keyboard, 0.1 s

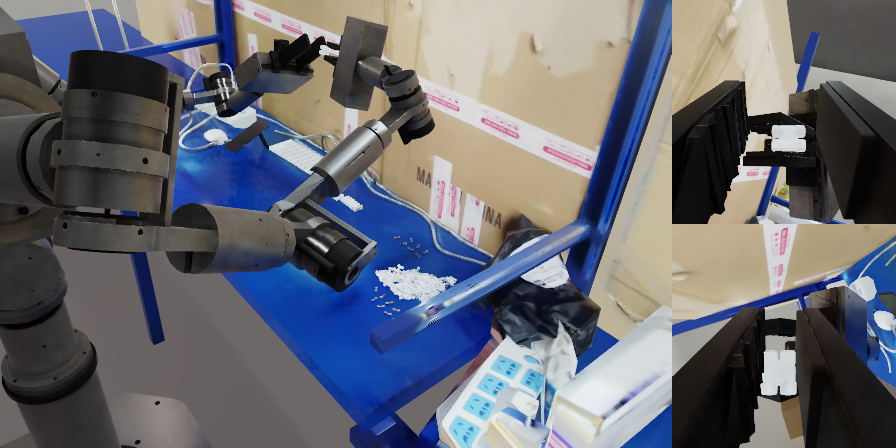R -3 342 1111, -33 13 93, -22 95 -21, 15. L -46 337 1145, 67 -62 -40, -68 -30 -67, 34. Camera 647, 0 55 84, 100 0 0

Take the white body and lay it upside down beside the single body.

R> x5 L> d4 s4 x1
